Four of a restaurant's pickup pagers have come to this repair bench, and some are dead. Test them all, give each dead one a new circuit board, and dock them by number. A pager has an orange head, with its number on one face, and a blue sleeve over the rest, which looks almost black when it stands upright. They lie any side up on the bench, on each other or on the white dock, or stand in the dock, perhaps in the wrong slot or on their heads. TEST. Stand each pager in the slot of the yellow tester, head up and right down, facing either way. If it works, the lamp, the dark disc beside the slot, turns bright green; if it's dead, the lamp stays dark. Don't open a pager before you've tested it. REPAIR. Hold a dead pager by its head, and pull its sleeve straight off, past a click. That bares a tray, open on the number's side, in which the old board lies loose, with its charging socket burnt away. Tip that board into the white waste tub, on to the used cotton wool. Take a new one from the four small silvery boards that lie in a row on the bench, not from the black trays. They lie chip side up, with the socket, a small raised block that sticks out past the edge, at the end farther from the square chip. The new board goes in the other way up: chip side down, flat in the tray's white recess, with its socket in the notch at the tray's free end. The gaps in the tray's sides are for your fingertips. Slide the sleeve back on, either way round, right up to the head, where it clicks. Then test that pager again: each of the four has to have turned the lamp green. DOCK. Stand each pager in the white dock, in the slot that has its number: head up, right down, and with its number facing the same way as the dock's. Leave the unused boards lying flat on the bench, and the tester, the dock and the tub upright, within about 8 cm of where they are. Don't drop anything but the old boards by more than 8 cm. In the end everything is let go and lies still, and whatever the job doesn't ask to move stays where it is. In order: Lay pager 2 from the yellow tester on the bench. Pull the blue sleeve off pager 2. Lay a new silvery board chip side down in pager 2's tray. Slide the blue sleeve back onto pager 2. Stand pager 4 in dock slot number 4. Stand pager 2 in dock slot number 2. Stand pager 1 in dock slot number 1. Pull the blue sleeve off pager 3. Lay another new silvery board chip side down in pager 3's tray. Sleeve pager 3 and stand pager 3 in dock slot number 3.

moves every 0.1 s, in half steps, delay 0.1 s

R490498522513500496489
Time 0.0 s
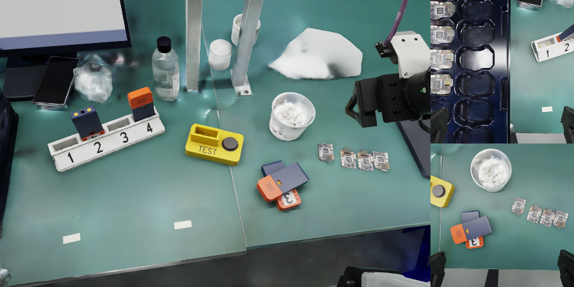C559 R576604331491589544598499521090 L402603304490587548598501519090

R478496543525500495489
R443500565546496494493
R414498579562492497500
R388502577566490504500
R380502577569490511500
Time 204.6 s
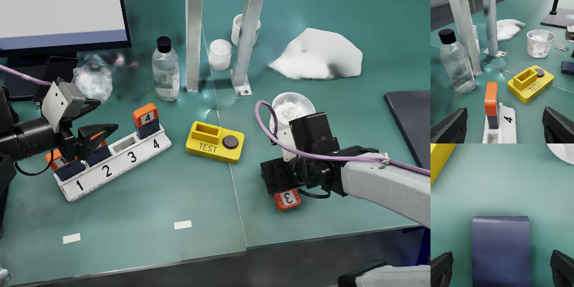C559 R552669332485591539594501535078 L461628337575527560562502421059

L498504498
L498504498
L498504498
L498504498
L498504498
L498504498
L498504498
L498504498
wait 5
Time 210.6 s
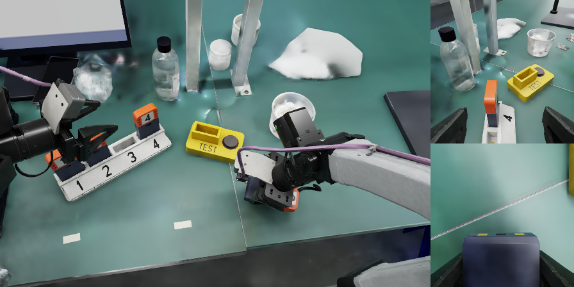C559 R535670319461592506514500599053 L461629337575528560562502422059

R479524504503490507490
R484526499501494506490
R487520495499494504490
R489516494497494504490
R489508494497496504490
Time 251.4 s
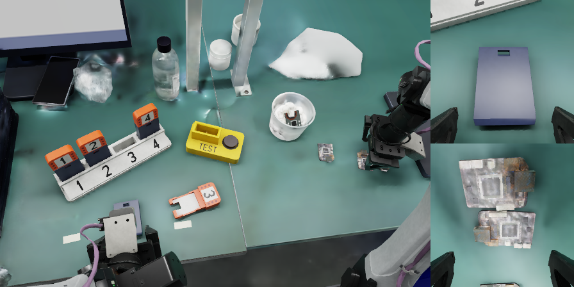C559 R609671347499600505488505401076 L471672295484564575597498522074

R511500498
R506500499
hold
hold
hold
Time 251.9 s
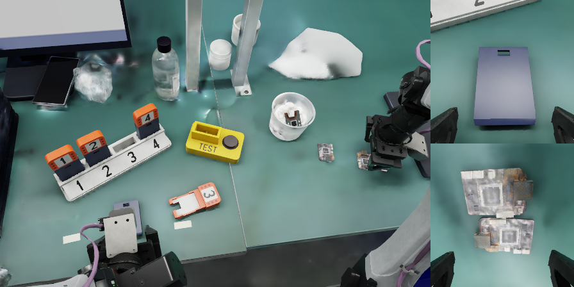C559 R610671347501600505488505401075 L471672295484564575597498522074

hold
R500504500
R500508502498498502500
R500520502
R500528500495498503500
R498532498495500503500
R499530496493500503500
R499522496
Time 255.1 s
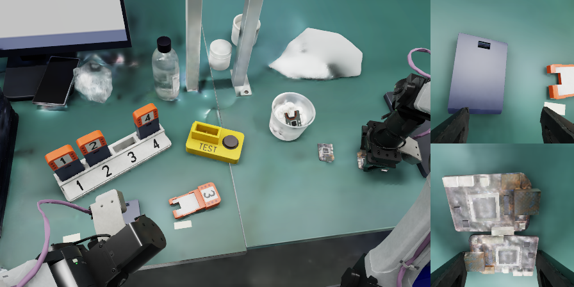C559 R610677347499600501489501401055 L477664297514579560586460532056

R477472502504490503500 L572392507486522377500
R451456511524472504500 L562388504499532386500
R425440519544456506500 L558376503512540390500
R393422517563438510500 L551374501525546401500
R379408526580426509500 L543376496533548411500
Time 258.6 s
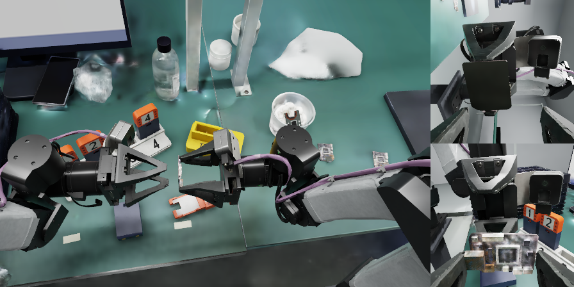C559 R496631310401503490491503600055 L491626307600499509500400498056

R499484494505498505500
R500488498
R500490498
R500494500
hold
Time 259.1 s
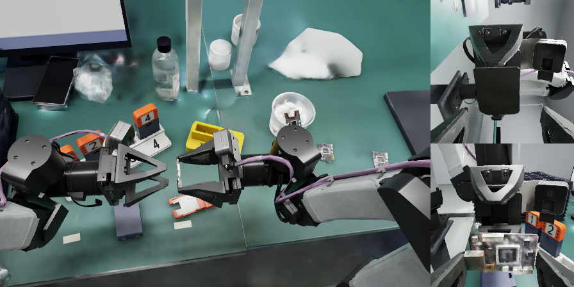C559 R496629309401501489489499599055 L491626307600499509500400498056

hold
hold
hold
L504514503487498506500
L507526505476494510500
L517514507482494509500
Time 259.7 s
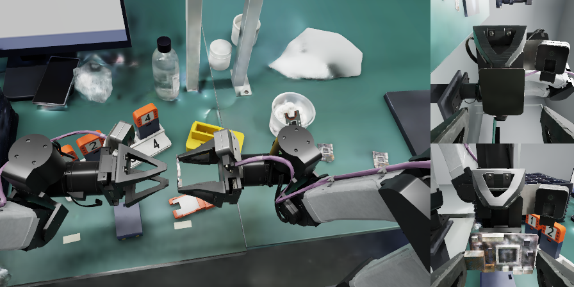C559 R496628309401501489489499599055 L491627308600501509501400501056

L525492507497492506500
L530472502515496497500
L534460494528500491500
L524474490522502492500
L518488491513504496500
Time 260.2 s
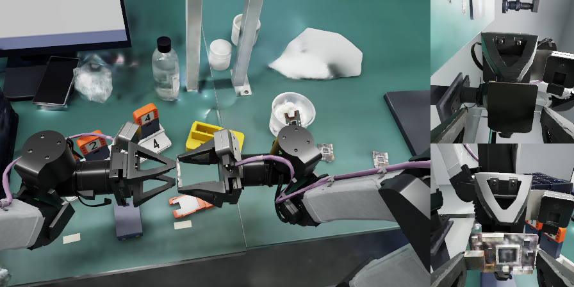C559 R496628309401501489489499599055 L494628309599502512502400504056

L511498494506502499500
L509498496
L509496496
L509496496
L509498496
L509498494
L507498495
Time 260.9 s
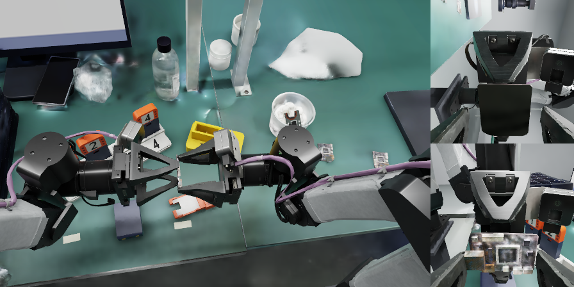C559 R496628309401501489489499599055 L496627308599501511501400501056

hold
hold
hold
L500500500500500500475
L498500500500500500475
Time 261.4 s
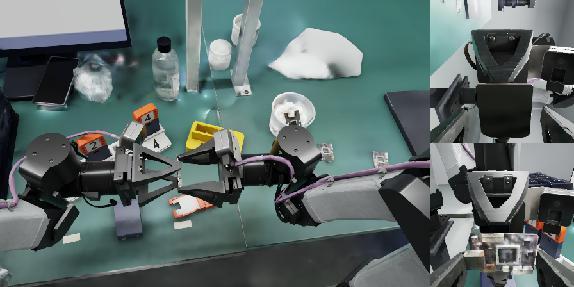C559 R496628309401501489489499599055 L496627308599501511501400500050

L498500500500500500486
L498500500500500500495
L498500500500500500495
L498500500500500500495
L498500500500500500505
hold
R502500500500500500515
R502500500500500500515
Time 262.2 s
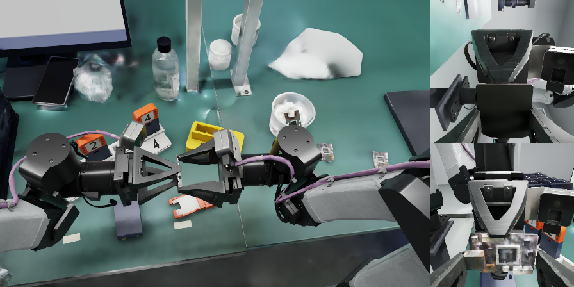C559 R496628309401501489489499599057 L496627308599501511501400500036

R513500496500496500509
R522500494500494500500
R550500507494502497500 L493508503502496502500
R572500526491512494500 L486516508503494507500
R600488562487532493500 L484546509506484522500
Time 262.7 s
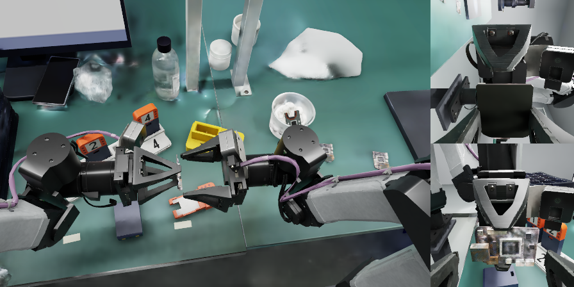C559 R499628309401501489489500599069 L496627308599501511502400499036

R612480584483546493500 L481574513506476534500
R622468598485554495500 L480588507509474550500
R624462600487554495500 L482592499509476561500
R625458605488552498500 L483586491514484568500
R624448609494550499500 L487580483515494572500
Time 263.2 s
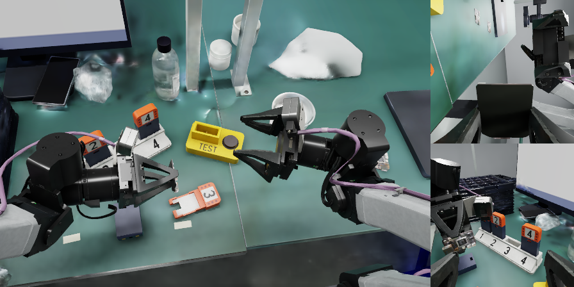C559 R523619327403502523523502597069 L494637310595522524524403493036

R610444596500542500500 L486572487518504577500
R595444581504534501500 L482566488520510579500
R560458550504520499500 L479562484521520583500
R537470531506512499500 L471564478520528589500
R515488515 L468560476519542595500
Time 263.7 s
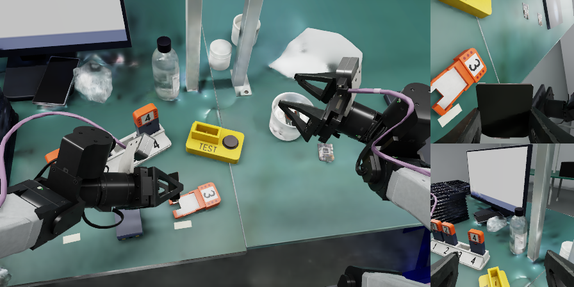C559 R543609343412501548548500588069 L494647309579556526561424477036

R510494510 L464564475516552599500
R509494508 L459572470511564606500
R509494508 L454576465506574609500
R509494508 L452566464500584608500
R508494510 L451556468497590605500
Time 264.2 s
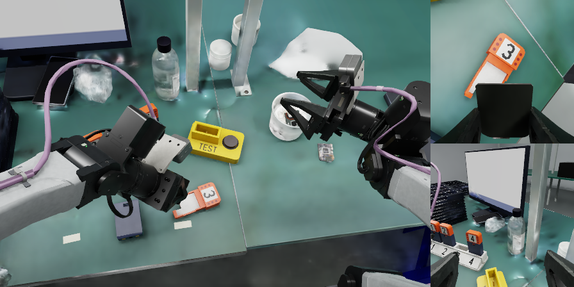C559 R543609344413501548548500587069 L495654310546588516576471442036

R509494508 L458550476492588596500
R505496507 L465546479489588590500
R503500505 L485552485489566567500
L500554490489544547500
L497552483489520528500
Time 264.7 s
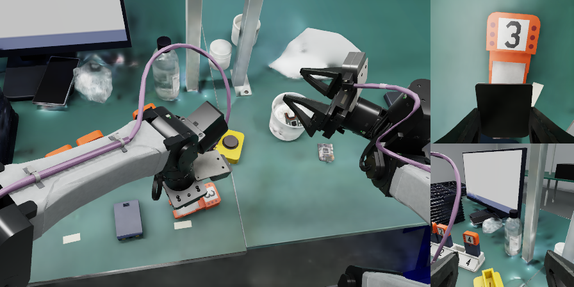C559 R544608345413500550550499587069 L499662312507600506544502410036

L497546481486504518500
L490536478487498514500
L490528478490498512500
L490520480490498510500
L489512482492498511500
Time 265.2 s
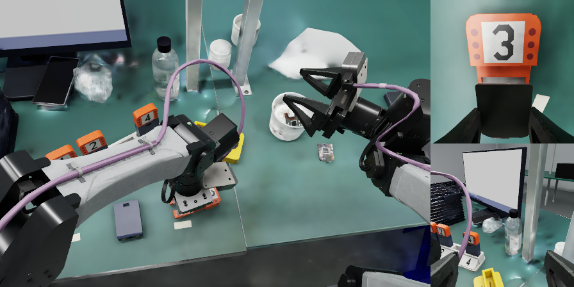C559 R544608345413500549549499587069 L500669312501600503538502408036

L489512482492498509500
L489510484492498509500
L487510483492498509500
L487510481492498509500
L487508483492498509500
L488506486493496507500
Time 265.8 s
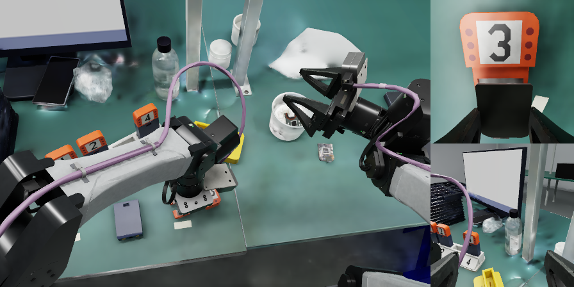C559 R544608345413500549549499587069 L500671311499600501538501408036

L492502490495496505500
L494498497
hold
hold
hold
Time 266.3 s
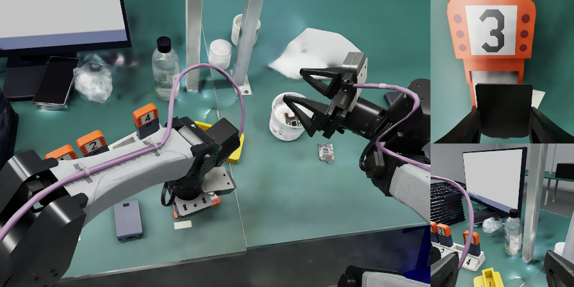C559 R544608345413500549549499587069 L499671309497600499540500408036

hold
L500502502
L498502502502502500500
L498506502
L498510502502504502500
L498514502
L500518500500504502500
L500518500
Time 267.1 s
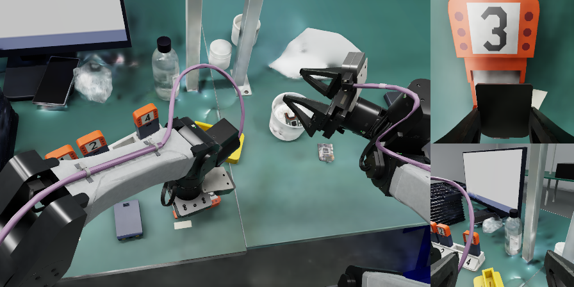C559 R544608345413500549549499587069 L498671309496600499540501408036

L500518498498502502500
L502512500
L502510500
L502504500
hold
